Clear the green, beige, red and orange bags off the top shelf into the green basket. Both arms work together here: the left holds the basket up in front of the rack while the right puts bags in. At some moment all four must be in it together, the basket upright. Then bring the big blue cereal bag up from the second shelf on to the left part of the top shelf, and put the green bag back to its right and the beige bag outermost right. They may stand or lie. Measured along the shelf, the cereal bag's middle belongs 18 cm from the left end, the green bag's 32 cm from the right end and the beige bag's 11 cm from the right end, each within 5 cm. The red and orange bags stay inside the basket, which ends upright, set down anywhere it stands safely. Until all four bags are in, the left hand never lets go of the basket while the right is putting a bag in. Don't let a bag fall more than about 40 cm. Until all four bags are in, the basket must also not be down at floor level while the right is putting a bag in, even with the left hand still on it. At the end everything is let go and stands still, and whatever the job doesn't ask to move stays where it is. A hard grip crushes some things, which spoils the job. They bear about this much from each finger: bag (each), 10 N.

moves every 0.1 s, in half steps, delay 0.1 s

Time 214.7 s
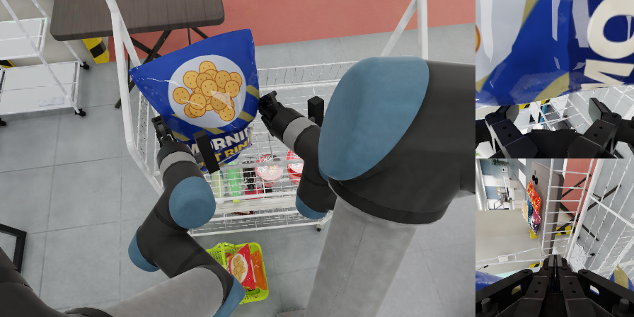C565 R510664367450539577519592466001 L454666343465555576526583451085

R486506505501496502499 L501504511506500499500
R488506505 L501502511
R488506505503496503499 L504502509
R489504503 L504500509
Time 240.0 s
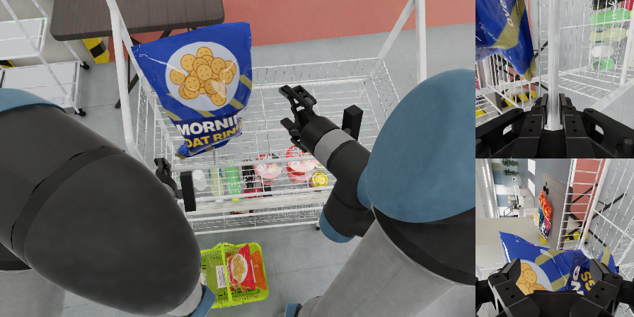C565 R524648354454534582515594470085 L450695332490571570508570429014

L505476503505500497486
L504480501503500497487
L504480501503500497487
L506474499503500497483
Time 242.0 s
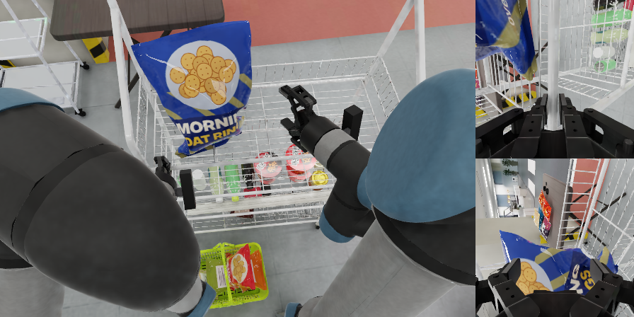C565 R524648354454534582515594470085 L450695333490571570509571430013

L502496500500500500514
L500496502500500500508
L500496502500500500508
hold
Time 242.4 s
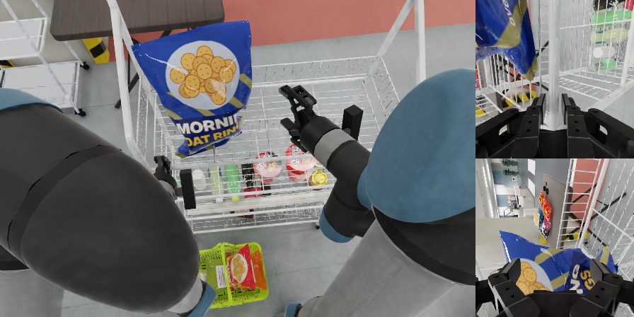C565 R524648354454534582515594470085 L450695333490571570509571430021

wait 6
L500502500
L500506500
L500510500
L500512498
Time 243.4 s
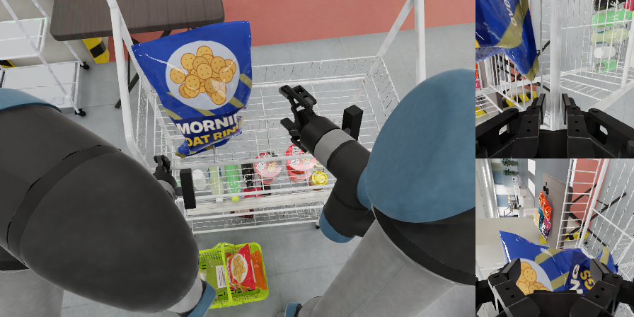C565 R524648354454534582515594470085 L450695333490571570509571430021

L499510494
L501510488
L502510484
L502508482
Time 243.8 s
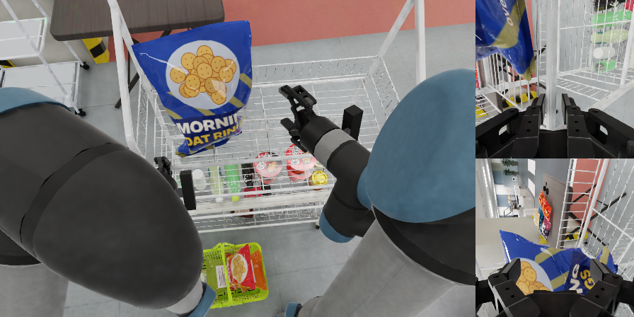C565 R524648354454534582515594470085 L450696333491570570509571430021

L501506486
L501508486
L501508488
L499508485
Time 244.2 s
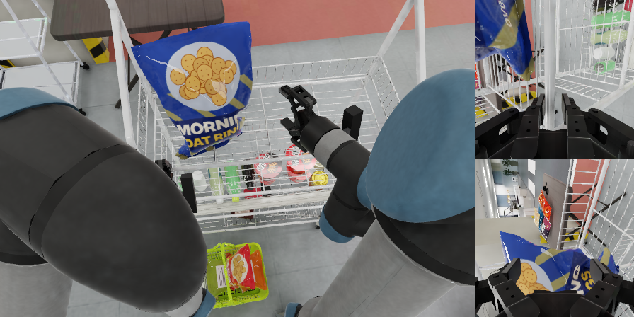C565 R524648354454534582515594470085 L451696331491570571509571430021

L499508487
L499508487
L499508489
L499508487
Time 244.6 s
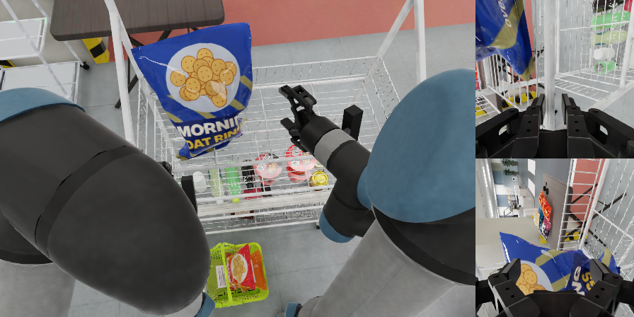C565 R524648354454534582515594470085 L451696330491570571509571430021

L499508487
L499508487
L499508489
L499508489
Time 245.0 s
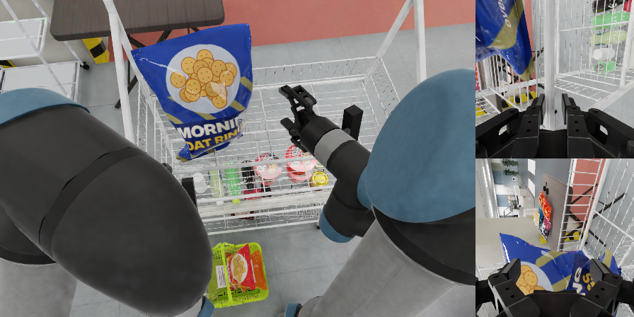C565 R524648354454534582515594470085 L451696329491570571509571430021

L499508489
L499508489
L499508489
L497508489
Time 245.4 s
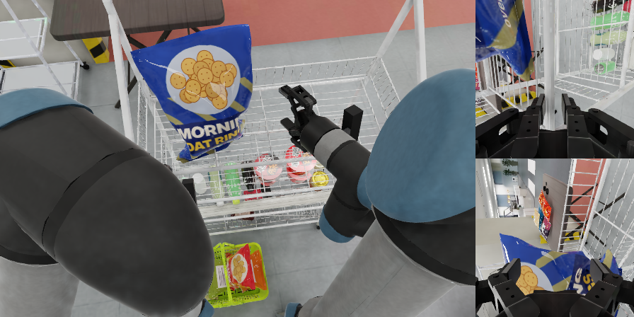C565 R524648354454534582515594470085 L452696328491570571509571430021

L497508489
L497508489
L499508487
L499508489
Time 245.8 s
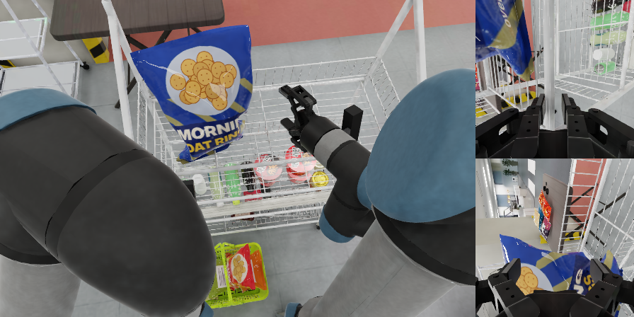C565 R524648354454534582515594470085 L452696327491570571509571430021

L498508491
L498508493
L498508493
L497508495
L497508495
L497508495
L497508495
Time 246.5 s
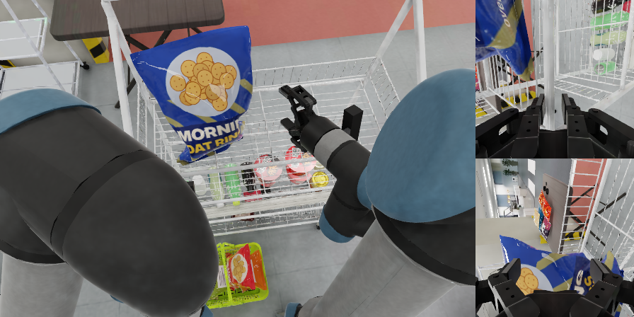C565 R524648354454534582515594470085 L452696326491570571509571430021

L497508495
L497506495
L497506495
L497508495
L497508495
L497506495
L497506495
L497506495
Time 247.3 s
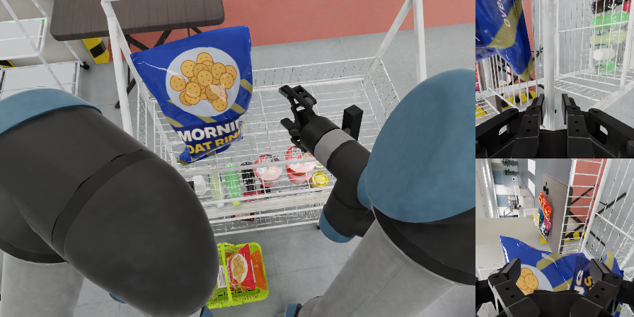C565 R524648354454534582515594470085 L452696326491570571509571430021

L497506495
L497506495
L499498487498500501529
L501488480498500501529
L500490484498500501528
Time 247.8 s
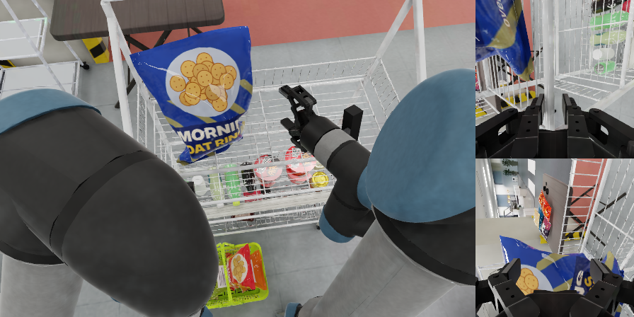C565 R524648354454534582515594470085 L452696325490571570509571430029

L494492482500504500516
L489494479500508500500
L487490470498512500500
L490494481498508500500
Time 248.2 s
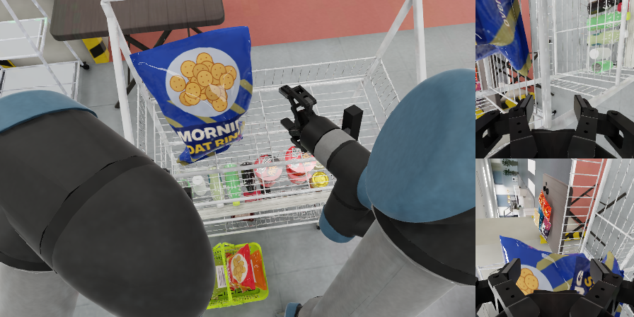C565 R524648354454534582515594470085 L451694322493571570506571429050

L488498483498510500500
L484502482500512500500
L480502474498516501500
L480504474498516501500
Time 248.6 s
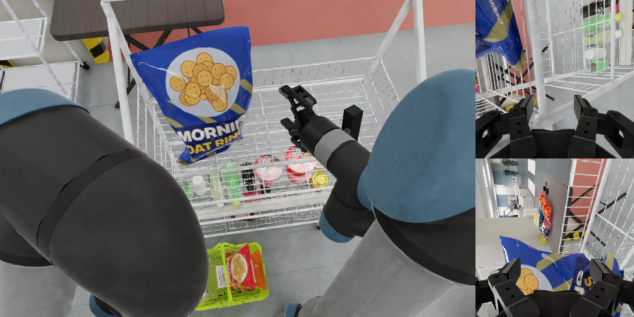C565 R524648354454534582515594470085 L449693318498572570501570428050

L478504474498516501500
L482504479500512500500
L484504480498512500500
L484504482498512500500
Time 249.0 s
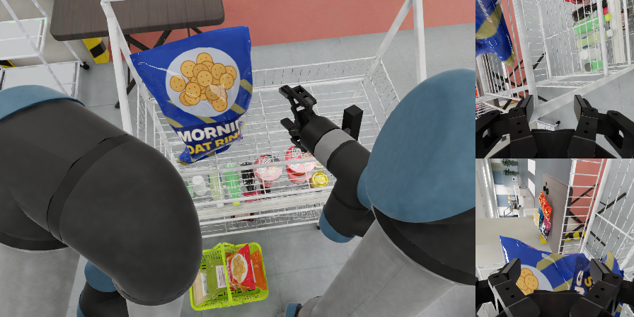C565 R524648354454534582515594470085 L445694314504572569494569428050

L481504479498512501500
L482504479500512500500
L486504482498510500500
L485504484498510500500
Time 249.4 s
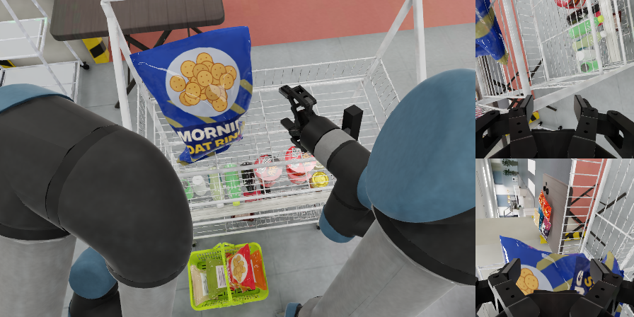C565 R524648354454534582515594470085 L443694310509573568489569428050

L487502485498508501500
L489502485500508502500
L494502490
L494502492500504500500
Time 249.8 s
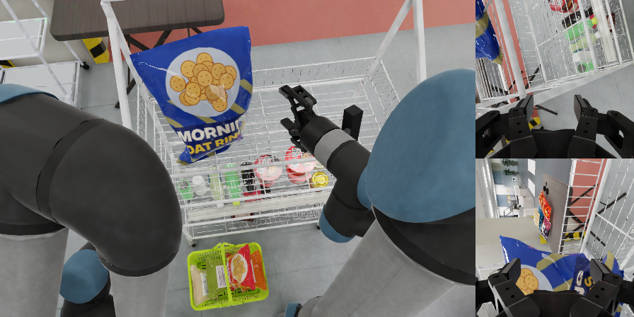C565 R524648354454534582515594470085 L441695308513573567485568428050

L492502492498504500500
L490502489498506500500
L492502490
L494500492500504500500
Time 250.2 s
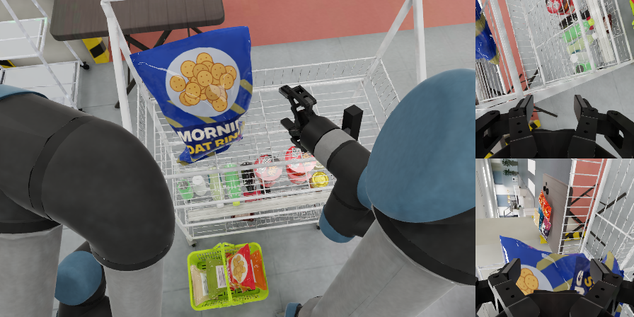C565 R524648354454534582515594470085 L440695307515574566483567428050

L494500492500504500500
L493502494
L493502494500504500500
L495502495
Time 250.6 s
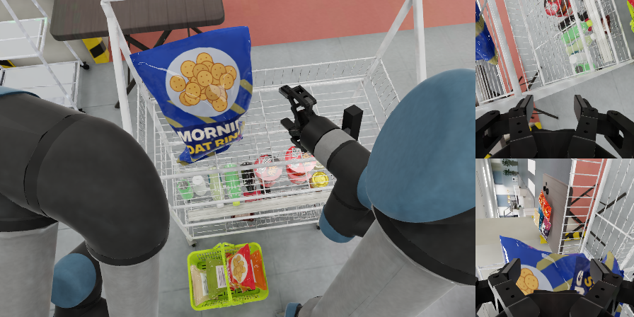C565 R524648354454534582515594470085 L439695305516574565481567429050

L495500495500504500500
L495500495
L495500495500504500500
L497500495
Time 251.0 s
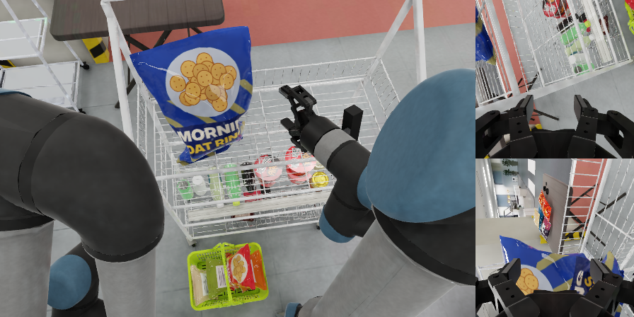C565 R524648354454534582515594470085 L438695305518574565480567429050

L497502495
L495500497500502500500
L495502495
L495500495500504500500
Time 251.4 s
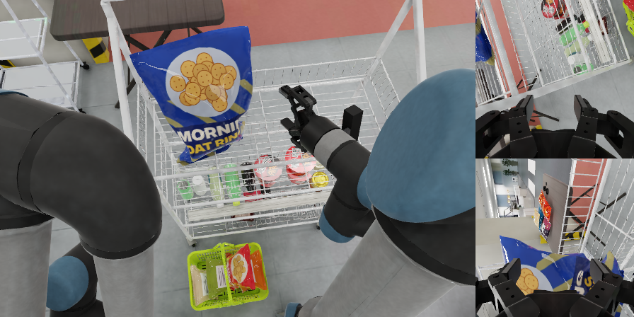C565 R524648354454534582515594470085 L437696304519574565479567429050

L497500495
L497500497
hold
hold
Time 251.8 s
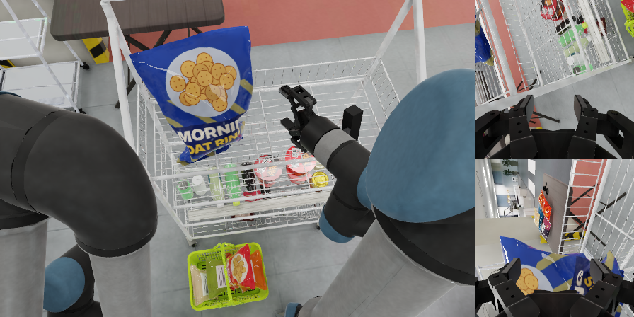C565 R524648354454534582515594470085 L437696303520574564478567429050

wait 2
L496500501
L489498501498498501500
L479494503496496501500
L468488504496492501500
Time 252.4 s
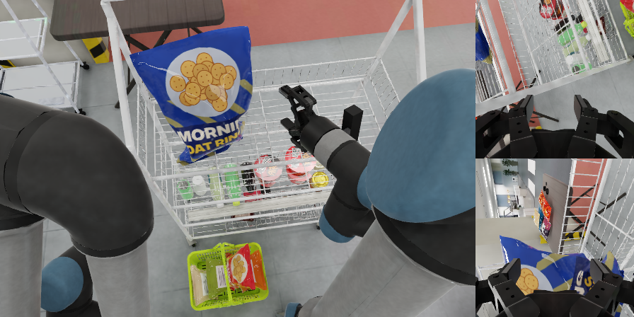C565 R524648354454534582515594470085 L436696303519575564478566429050

L455486505496488501500
L446482503493484502500
L436478501493482502500
L429470497491482502500
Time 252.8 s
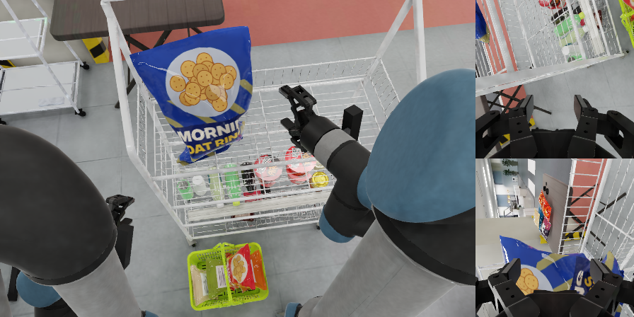C565 R524648354454534582515594470085 L426693303512578561484562423050

L422468491492480500500
L417462484490478500500
L416460475490478500500
L414456466490478500500
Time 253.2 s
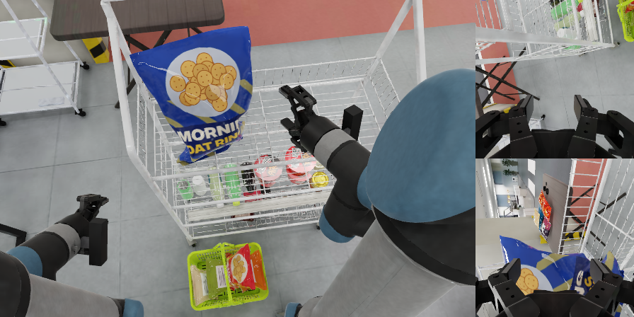C565 R524648354454534582515594470085 L413688301505582557493557418050

L416454457490478500500
L418454447490476500500
L424452440490476498500
L432454434492478498500
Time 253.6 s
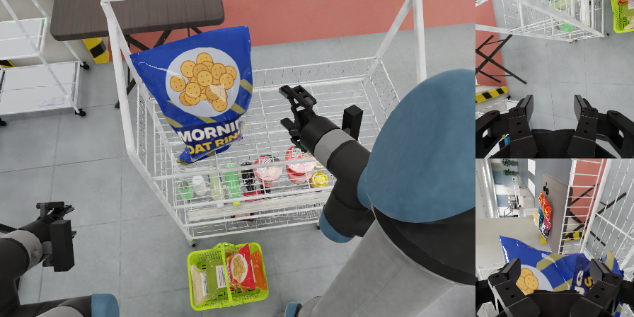C565 R524648354454534582515594470085 L398681292498586551506551414050

L439454431493480496500
L449458430492480498500
L455460431493482496500
L467464434495484497500
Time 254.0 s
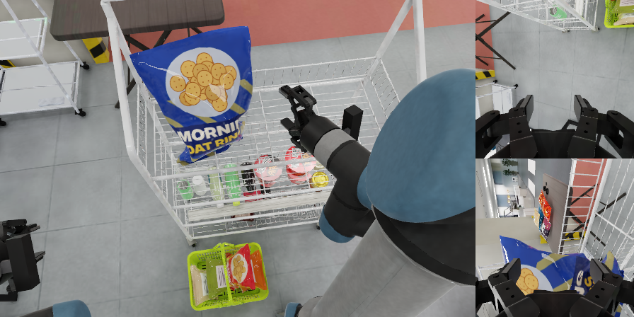C565 R524648354454534582515594470085 L387673279493589545518546413050

L471470441495486497500
L481476452496488499500
L486482464496492499500
L493488478
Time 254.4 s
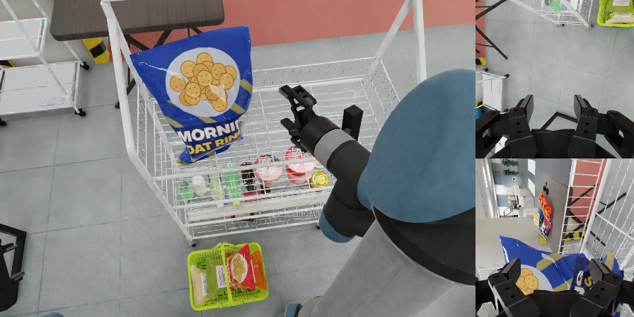C565 R524648354454534582515594470085 L383669268491591541526542413050

L496494491
L498496500
hold
hold
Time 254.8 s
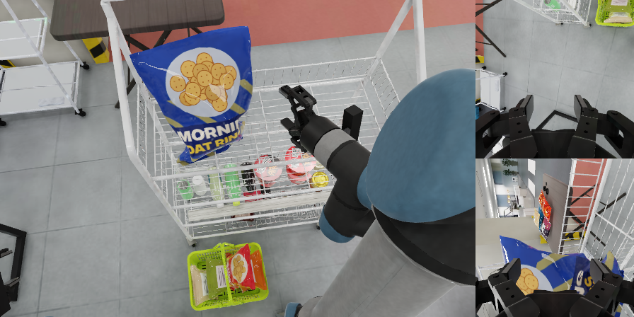C565 R524648354454534582516594470085 L382668266491591541527542413050

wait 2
R489510495499498498500
R460536480493494494500
R421574454485488486500
R385610422479480478500
R367634389475474467500
R362648359475468461500
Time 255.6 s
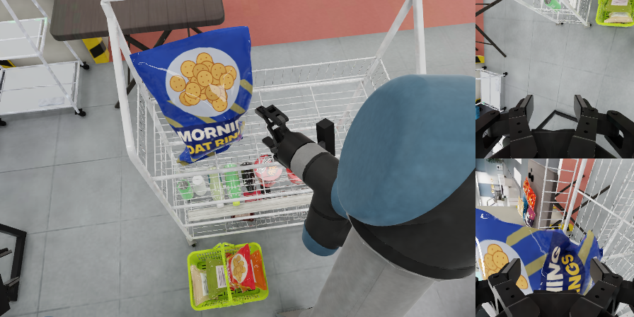C565 R509662345451546574528589463085 L382667266491591541527542413050

R374652333474466454500
R399646318477462453500
R427630319481462452500
R454606336486464455500
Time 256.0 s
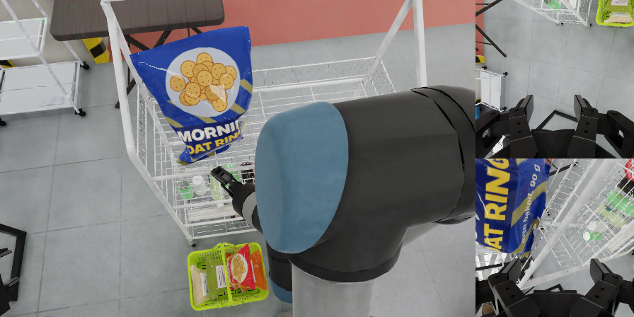C565 R488689315454570555559570460085 L382667266491591541527542413050

R474578370493470463500
R490548415496480476500
R497524460499490489500
R499508487
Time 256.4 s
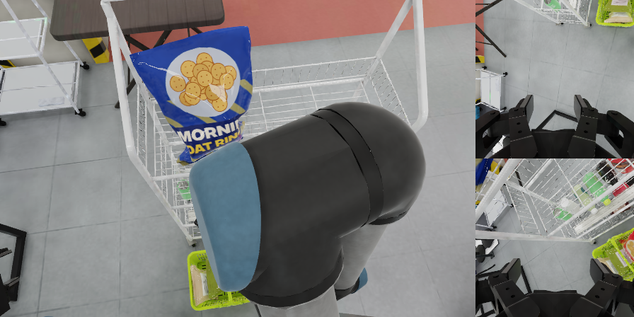C565 R483702295461581544578555469085 L382667266491591541527542413050

R499504496
R499502496
R499502496
R499502496
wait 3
R498506501
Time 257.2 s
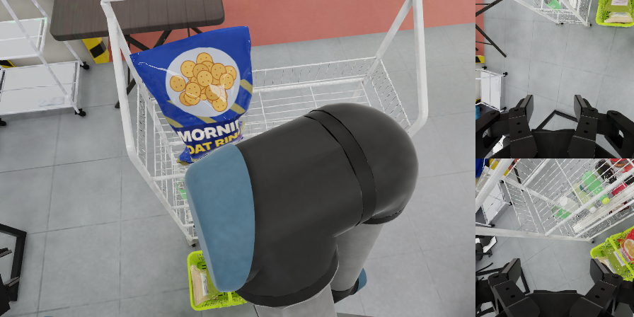C565 R483702293461581544578554470085 L382667266491591541527542413050

R490526508497498497500
R479556518494496492500
R467588525489492487500
R458618529488488483500
R448644526486484480500
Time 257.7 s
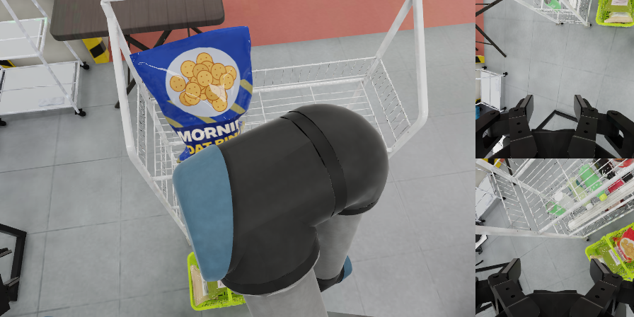C565 R479714296465585538582548470085 L382667266491591541527542413050

R443668523485482478500
R441686512484482473500
R442702502484480471500
R445714489485478469500
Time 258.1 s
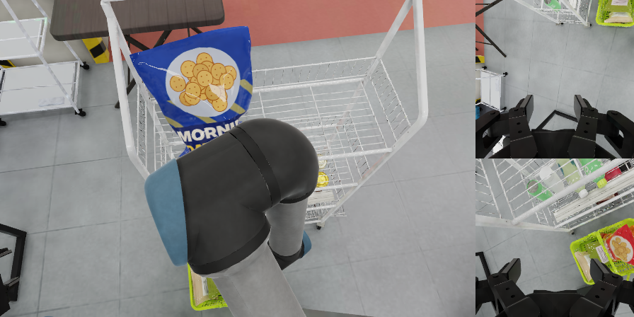C565 R469745300475593526592532475085 L382667266491591541527542413050

R450722475483476469500
R460722461483474467500
R472718448485474468500
R484708440487474468500
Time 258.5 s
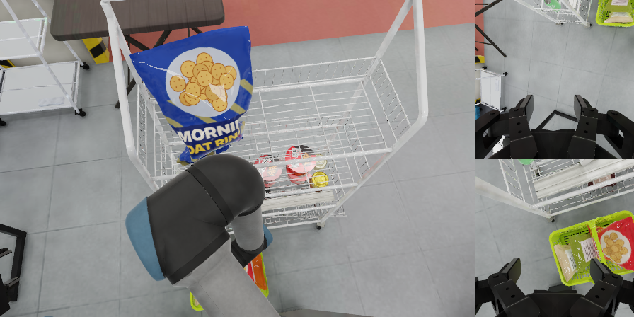C565 R461785294491599513599510488085 L382667266491591541527542413050

R496696433487474470500
R504678433489476470500
R512658433490478475500
R517634440493480478500
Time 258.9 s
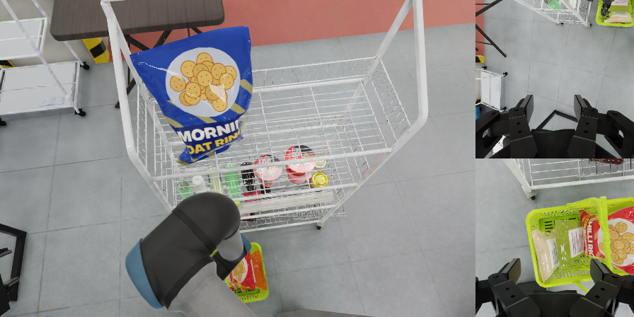C565 R460820282509599505599491504085 L382667266491591541527542413050

R519608449494484482500
R516578461495488486500
R510548476498492491500
R504520491
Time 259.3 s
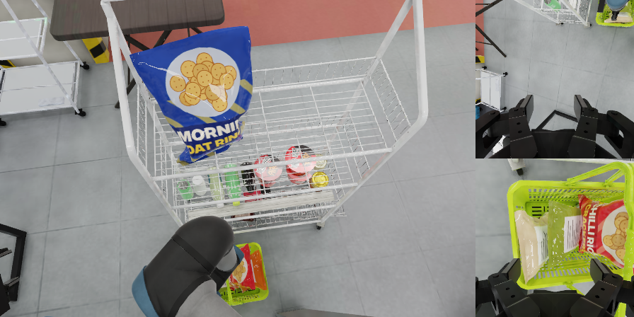C565 R464839273520598503597480514085 L382667266491591541527542413050

R500506500
hold
hold
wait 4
R501510502498502500460
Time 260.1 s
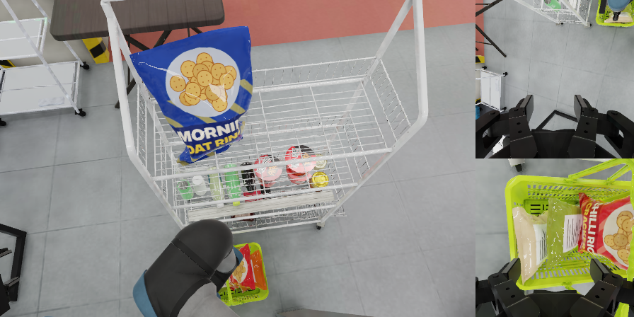C565 R464840272521598504597479515085 L382667266491591541527542413050

R503520503498502500460
R505530503500502500460
R507532504500502500474
R507532504500502500489
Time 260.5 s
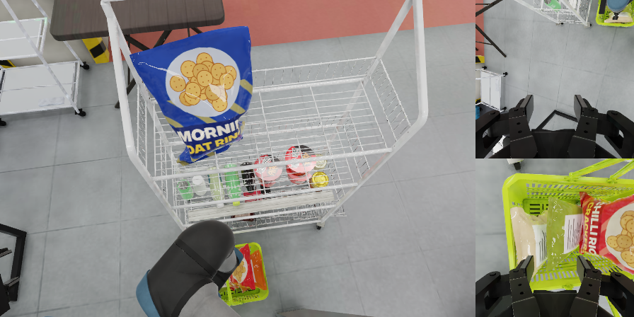C565 R465845273521598503597479515042 L382667266491591541527542413050

R507528504
R507528504
R507530506500502500500
R507532506
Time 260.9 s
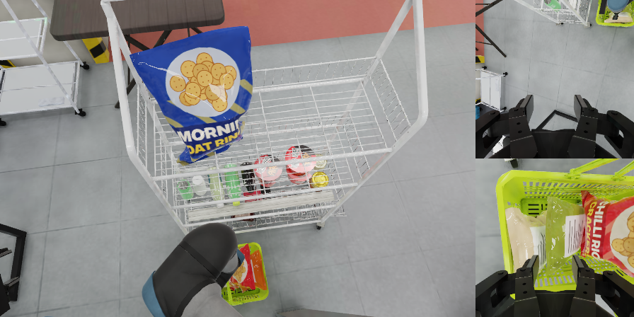C565 R466849273521598503597479514042 L382667266491591541527542413050

R507530506
R507530504500502500500
R507528504
R507528504
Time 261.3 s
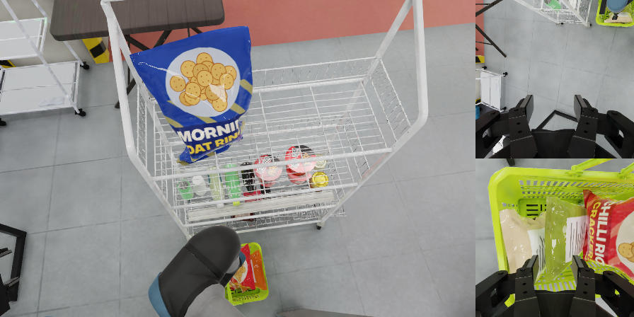C565 R467855274521598503597479514042 L382667266491591541527542413050

R507524504500504500500
R507522504
R503512503
R503512503
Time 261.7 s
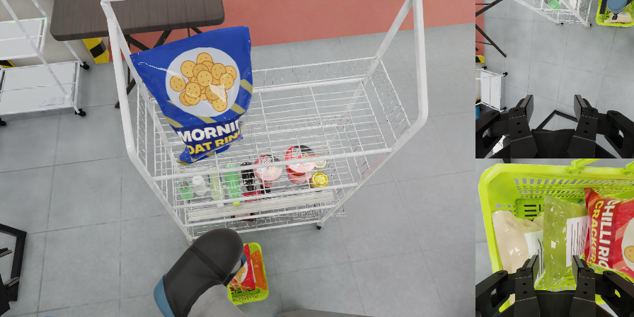C565 R468859274521598502597479512042 L382667266491591541527542413050

R503512505
R503516505
R503514503
R503512503
